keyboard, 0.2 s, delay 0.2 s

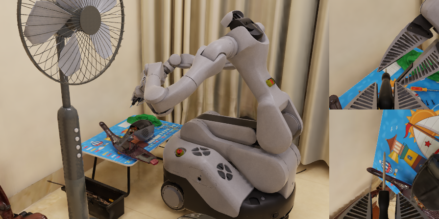R -169 653 1929, -68 64 -37, 72 67 -19, 38. L -159 628 1879, -37 61 70, 93 17 34, 25. Camera 875, 0 34 94, 100 0 0

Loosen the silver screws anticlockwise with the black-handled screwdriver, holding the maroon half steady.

R> d16 r10 i2 q2 L> a1 r2 s2 k1 e2 j1 x25
